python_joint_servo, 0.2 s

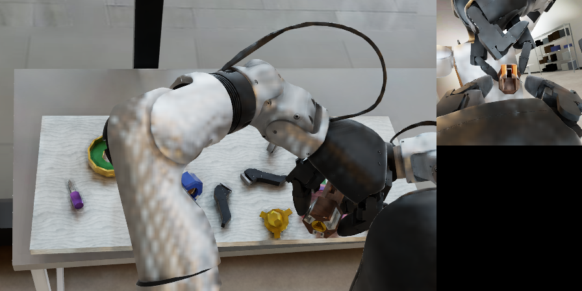R joints -44 -48 36 12 51 35 57, 236 -56 214, -76 56 34, 49 83 -27, 43, tips -22 73 125, -21 124 117, -53 60 56. L joints -118 38 -112 6 -13 -52 7, 196 -31 223, -6 5 -100, -51 -86 -1, 38, tips 3 59 128, 3 105 132, 42 40 58. Camera -135 202 780, 61 -16 -78, -8 -99 14
right.servo_j([-0.773, -0.837, 0.631, 0.209, 0.891, 0.618, 1.001])
right.gripper.move(0.043)
right.move_thumb(-0.022, 0.073, 0.125)
right.move_index(-0.021, 0.124, 0.117)
right.move_middle(-0.053, 0.060, 0.056)
left.servo_j([-2.058, 0.670, -1.957, 0.111, -0.230, -0.902, 0.127])
left.gripper.move(0.038)
left.move_thumb(0.003, 0.059, 0.128)
left.move_index(0.003, 0.105, 0.132)
left.move_middle(0.042, 0.040, 0.058)

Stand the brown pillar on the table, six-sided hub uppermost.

right.servo_j([-0.763, -0.848, 0.620, 0.150, 0.912, 0.649, 0.964])
right.gripper.move(0.039)
left.gripper.move(0.000)
